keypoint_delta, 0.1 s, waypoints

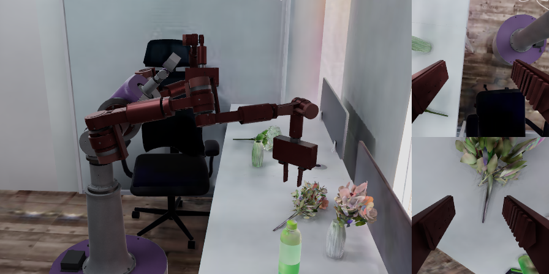R 324 749 1576, 0 100 0, 74 0 -67, 51. L -17 603 2159, 1 94 -35, -100 0 -2, 70. Base. Camera 902, 0 34 94, 100 0 0

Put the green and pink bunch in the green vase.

R512570496503500497497500503 L501500501494500499503501500 B500500500
